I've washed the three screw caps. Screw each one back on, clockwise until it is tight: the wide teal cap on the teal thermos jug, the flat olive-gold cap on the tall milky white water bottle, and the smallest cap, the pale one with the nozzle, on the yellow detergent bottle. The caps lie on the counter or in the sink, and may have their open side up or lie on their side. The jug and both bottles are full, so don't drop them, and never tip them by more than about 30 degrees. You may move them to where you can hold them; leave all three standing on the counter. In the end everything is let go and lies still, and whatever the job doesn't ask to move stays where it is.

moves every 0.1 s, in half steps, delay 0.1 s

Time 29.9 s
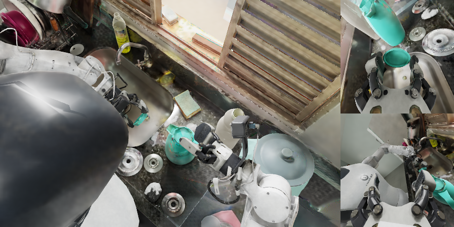C567 R509663304423500564546571554099e540702198 L475727339574541446433549444067e367655355

L557388459499510469490
L551382461500508470490
L551378461500508473490
L546376461500506476490
L542376460500506476490e500498500
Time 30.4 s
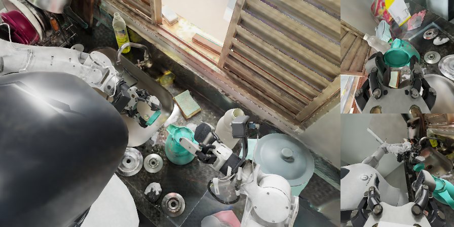C567 R509663304423500564546571554099e540702198 L486702330578523441442562447067e367654355

L536376456498506477490e500502500
L532380455495504480490
L526388452494504481490
L524392452494506481490
L517420463495504486490
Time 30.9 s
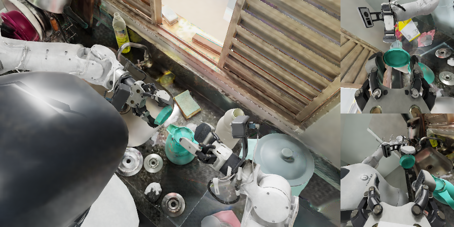C567 R509663304423500564546571554099e540702198 L495672319578507438451569446067e368653356

L511444474496502490490
L505474487
L502488496
hold
hold
